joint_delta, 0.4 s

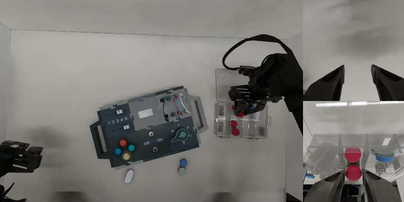R joints -5 51 -23 -2 101 -1, 397 -326 65, -63 2 -77, -4 -100 0, 27. L joints 16 4 41 0 45 -150, 280 379 113, 0 1 -100, 26 97 1, 39. Camera 420 9 631, 3 -2 -100, 1 -100 2

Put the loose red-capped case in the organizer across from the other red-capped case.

R500509501500497500515 L500500500500500500501
